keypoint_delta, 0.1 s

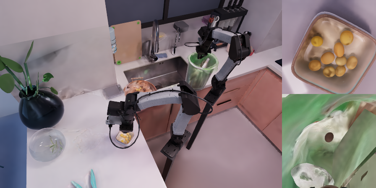R 449 830 1086, -6 98 19, 100 6 2, 17. L -88 836 466, -19 98 1, -3 -2 100, 29. Camera 969, 0 76 65, 100 0 0

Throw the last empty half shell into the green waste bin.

R499498501489499499512501500 L506500521502501499497500499
